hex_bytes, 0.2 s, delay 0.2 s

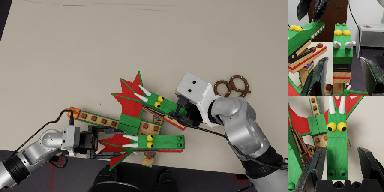R 78 635 177, -56 76 32, 50 0 86, 44. L -57 677 95, 100 -7 -1, -1 -1 -100, 44. Camera 919, 0 95 30, 100 0 0

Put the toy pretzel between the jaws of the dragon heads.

7979F38186CF74485FAF68018087EC80080080074E
